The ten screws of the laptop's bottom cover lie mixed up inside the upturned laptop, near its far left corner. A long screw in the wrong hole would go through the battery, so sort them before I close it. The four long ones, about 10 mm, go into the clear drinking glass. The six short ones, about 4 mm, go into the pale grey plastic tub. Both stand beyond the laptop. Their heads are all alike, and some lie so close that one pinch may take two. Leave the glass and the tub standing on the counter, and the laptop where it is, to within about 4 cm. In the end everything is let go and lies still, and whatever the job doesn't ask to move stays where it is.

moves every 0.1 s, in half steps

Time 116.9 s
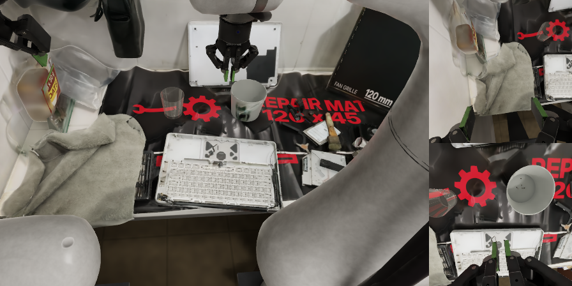C550 R522627409500600499600500509013e548511304 L424584357497590543600501507087e452534212

R496498501
hold
hold
hold
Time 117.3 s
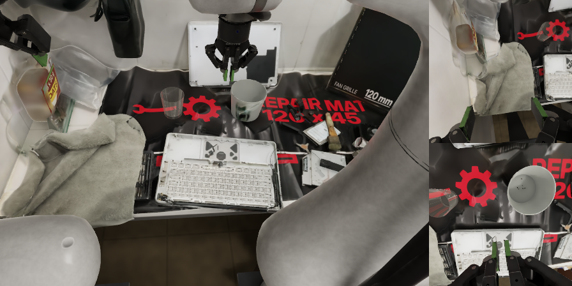C550 R521627409500600499600500509013e548511304 L424584357497590543600501507087e452534212

hold
hold
hold
hold
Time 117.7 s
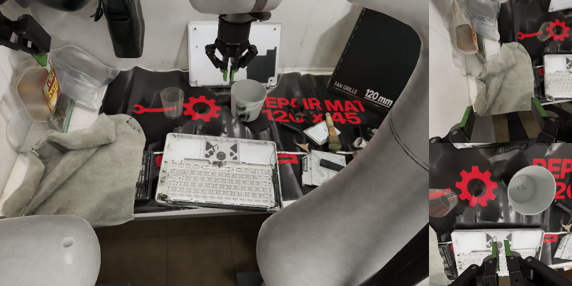C550 R521627409500600499600500509013e548511304 L424584357497590543600501507087e452534212

hold
hold
hold
hold
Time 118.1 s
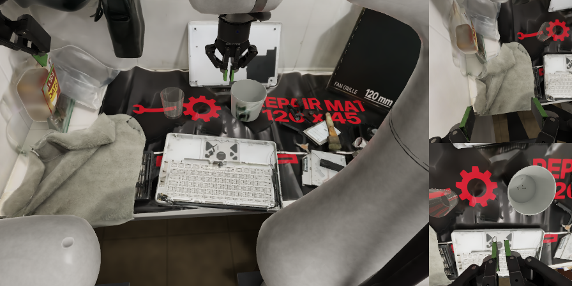C550 R521627409500600499600500509013e548511304 L424584357497590543600501507087e452534212

hold
hold
hold
hold
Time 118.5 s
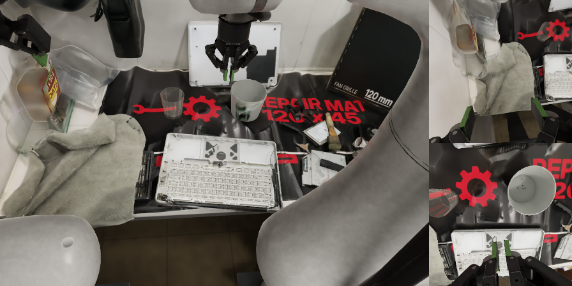C550 R521627409500600499600500509013e548511304 L424584357497590543600501507087e452534212

done
